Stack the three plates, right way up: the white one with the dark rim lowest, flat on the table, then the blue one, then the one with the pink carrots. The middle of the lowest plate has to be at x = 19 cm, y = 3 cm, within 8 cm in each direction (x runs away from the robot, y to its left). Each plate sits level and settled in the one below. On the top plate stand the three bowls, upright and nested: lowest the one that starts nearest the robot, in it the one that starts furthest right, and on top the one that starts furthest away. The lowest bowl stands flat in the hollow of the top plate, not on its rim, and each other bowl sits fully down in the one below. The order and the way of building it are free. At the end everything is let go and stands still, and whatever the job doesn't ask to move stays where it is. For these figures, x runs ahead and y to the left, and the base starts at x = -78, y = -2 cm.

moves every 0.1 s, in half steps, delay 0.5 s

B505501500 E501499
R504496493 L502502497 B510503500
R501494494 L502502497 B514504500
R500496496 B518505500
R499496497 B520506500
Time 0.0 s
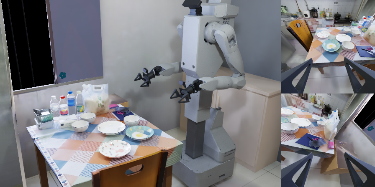C521 R493681793419536453442469576089e623667884 L559677686420535451448501586089e692669773 E500549

B520506500
B520506500
B520506500
B520506500
B520506500
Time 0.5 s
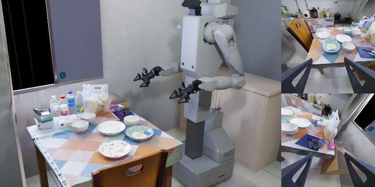C521 R490681791419536453442470576089e621667882 L556677684420535451448501586089e689669771 E500549

B520506500
B520506500
B520507500
B520507500
B520507500
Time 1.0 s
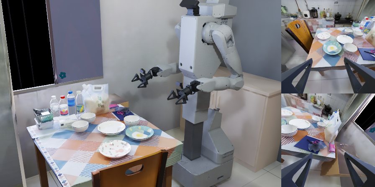C521 R486681786419536453442469576089e616667877 L552677679420535451448501586089e685669766 E500549

B520506500
B520506500
B520506500
B520506500
B520506500
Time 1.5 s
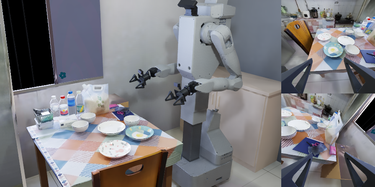C521 R482681781419536453442469576089e612667873 L548677674420535451448501586089e681669762 E500549

B520506500
B520506500
B520506500
B520506500
B520506500
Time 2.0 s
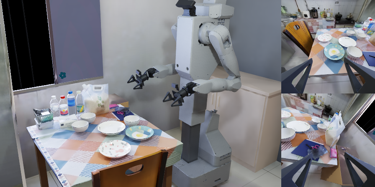C521 R478681777419536453442469576089e608667868 L543677670420535451448501586089e677669757 E500549

B520506500
B520507500
B520507500
B520507500
B520506500
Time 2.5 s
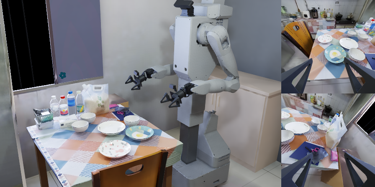C521 R473681772419536453442469576089e604667863 L539677665420535451448501586089e672669752 E500549

B520506500
B520506500
B520506500
B520506500
B520506500
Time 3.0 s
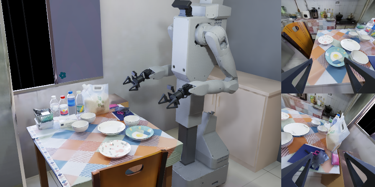C521 R469681767419536453442469576089e599667859 L535677660420535451448501586089e668669747 E500549

B520506500
B520506500
B520506500
B520506500
B520506500
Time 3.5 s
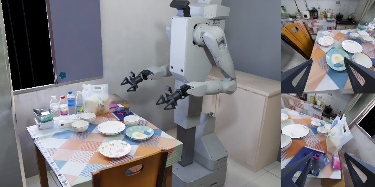C521 R465681763419536453442469576089e595667854 L531677656420535451448501586089e664669743 E500549

B520507500
B520507500
B520507500
B520506500
B520506500
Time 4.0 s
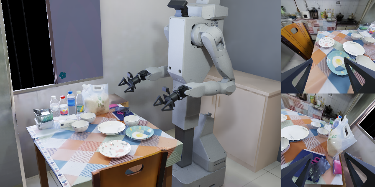C521 R461681759419536453442469576089e591667850 L527677652420535451448501586089e660669739 E500549

B520506500
B520506500
B520506500
B520506500
B520506500
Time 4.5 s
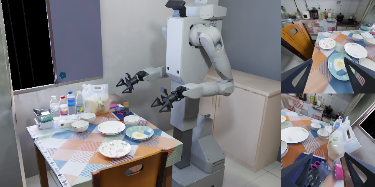C521 R457681753419536453442469576089e587667845 L522677646420535451448501586089e656669733 E500549

B520506500
B520506500
B520506500
B520506500
B520507500
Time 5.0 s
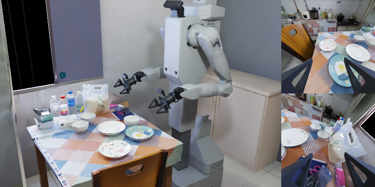C521 R452681749419536453442469576089e582667840 L518677642420535451448501586089e651669729 E500549

B520507500
B520507500
B520506500
B515505500
B510503500
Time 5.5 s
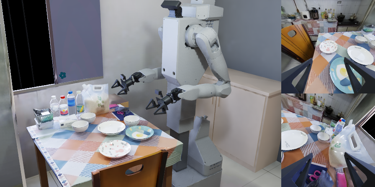C521 R448681744419536453442469576089e578667835 L514677637420535451448501586089e647669724 E500549

B506502500
hold
hold
hold
hold
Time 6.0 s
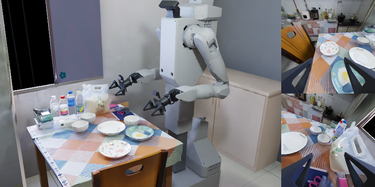C521 R444681740419536453442469576089e575667831 L510677633420535451448501586089e644669720 E500549

R500506493504492505500
R501512487508484510500
R500524474517468518493
R498532466523458524493
R495528459525454525489
R491516473519468519493
R491514469519464522500
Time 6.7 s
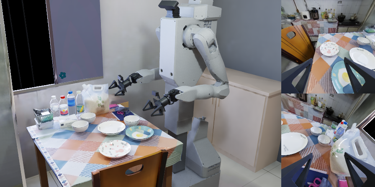C521 R444681738420535451441468574089e572666833 L510677633420535451448501586089e643669720 E500549

R497514460519462522500
R497516456521458523500
R487504468518468521493
R487498475513474517493
R492506471516470520490
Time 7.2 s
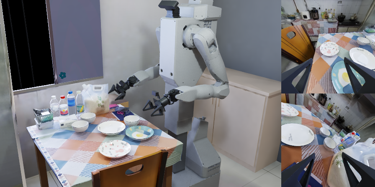C521 R444687729434532432429445544075e554663845 L510677633420535451448501586089e643669720 E500549

R499518464521460523494
R495530464525452528490
R484530469526448533493
R481538474528446534489
R482540477528446534493
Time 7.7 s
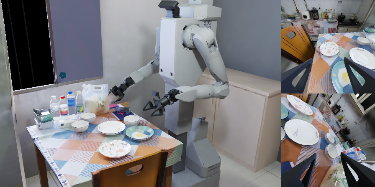C521 R445690720451533419430429513066e535659850 L510677633420535451448501586089e643669720 E500549

R485546479529446532489
R484548480529444532493
R482546484525448532490
R482544487523452531494
R483534489518464523493
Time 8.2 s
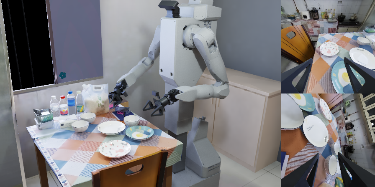C521 R447701712482545413456417467048e515655848 L510677633420535451448501586089e643669720 E500549

R488522490514472516500
R492516490510480511500
R497514493506486509500
R496504495502494504500
hold
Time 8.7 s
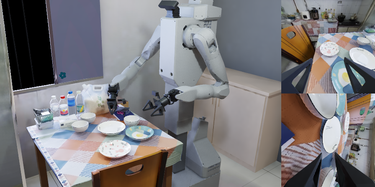C521 R446714708505562421497421438034e500653841 L510677633420535451448501586089e643669720 E500549

hold
hold
hold
R505514489
R507528478
